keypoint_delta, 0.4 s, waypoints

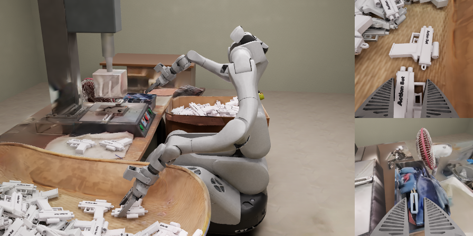R -199 643 2298, -70 65 29, 39 1 92, 35. L -251 928 1340, -59 81 -3, -7 -1 100, 70. Camera 777, 0 34 94, 100 0 0

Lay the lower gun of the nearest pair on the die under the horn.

R500500500498500496502500504 L500493499501500481499499519
